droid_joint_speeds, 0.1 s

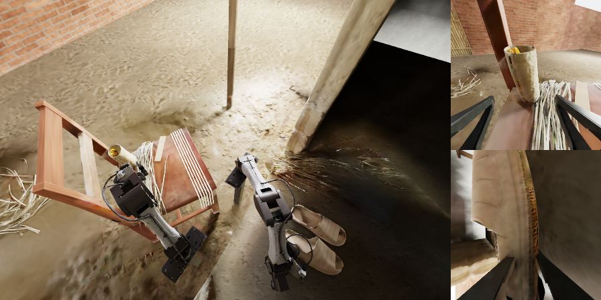R joints 138 152 101 -51 -56 -31, -402 -63 -71, -46 -70 -54, 6 58 -81, 22. L joints -13 120 34 78 9 -1, 449 106 76, 92 -37 -14, -37 -93 4, 94. Camera -194 230 966, 30 -45 -84, -83 -56 1

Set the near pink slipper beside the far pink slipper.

[-0.01, 0.21, 0.22, -0.18, -0.09, -0.10, 1.00, 0.00, 0.00, 0.00, 0.00, 0.00, 0.00, 0.04]
